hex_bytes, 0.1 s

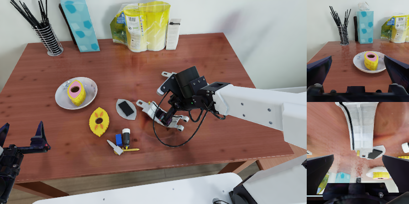R 45 522 370, -45 79 43, -60 10 -80, 88. L -367 439 240, -10 5 99, 99 5 10, 88. Camera 623, 0 80 60, 100 0 0

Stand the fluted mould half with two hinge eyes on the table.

7EA80881E7DC81A7E6000800800800800800800000
